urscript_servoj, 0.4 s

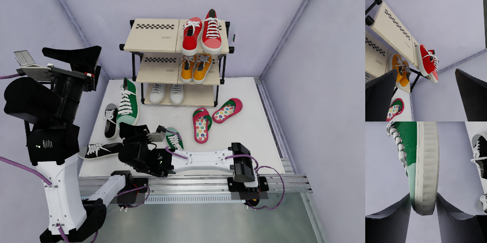R joints 86 116 104 -2 65 102, 173 247 319, 93 35 -10, -9 -6 -99, 37. L joints 1 56 96 -29 5 -62, 263 267 564, 98 -6 19, -20 -47 86, 87. Camera -113 16 849, 50 1 -86, -1 -100 -1
servoj([1.4985, 2.0307, 1.8138, -0.0321, 1.1351, 1.7719]) # right
rq_move(149) # right
servoj([0.0195, 0.9815, 1.6707, -0.4976, 0.0813, -1.0790]) # left
rq_move(2) # left

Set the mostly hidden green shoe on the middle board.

servoj([1.4941, 2.0821, 1.8425, -0.0028, 1.3074, 1.7957]) # right
rq_move(255) # right
servoj([0.0131, 0.9927, 1.6929, -0.5066, 0.0101, -1.1078]) # left
rq_move(0) # left
